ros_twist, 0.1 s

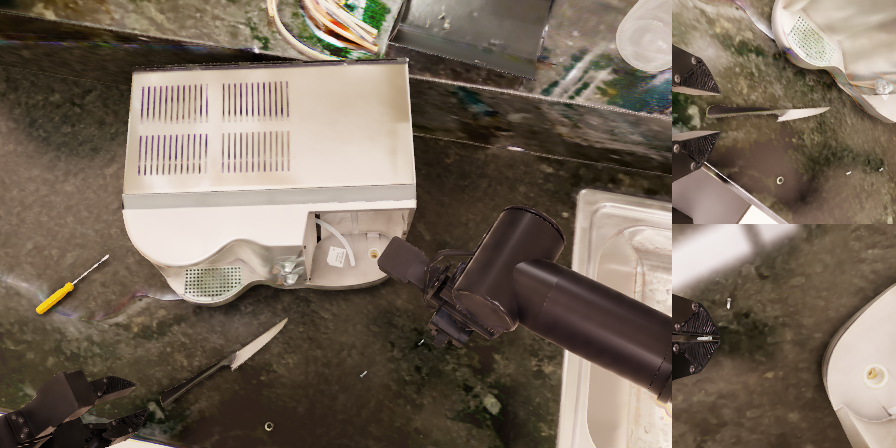R 380 -122 34, 2 1 -100, 91 -41 1, 3. L 182 293 113, 36 -41 -83, -74 -67 1, 34. Camera 172 7 1138, 29 5 -96, 18 -98 0

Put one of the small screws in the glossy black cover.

right_twist: {linear: {x: 0.029, y: -0.019, z: 0.162}, angular: {x: 0.22, y: -0.29, z: -0.38}}
right_gripper: {position: 0.000}
left_twist: {linear: {x: 0.000, y: 0.000, z: 0.000}, angular: {x: 0.00, y: 0.00, z: 0.00}}
left_gripper: {position: 0.034}
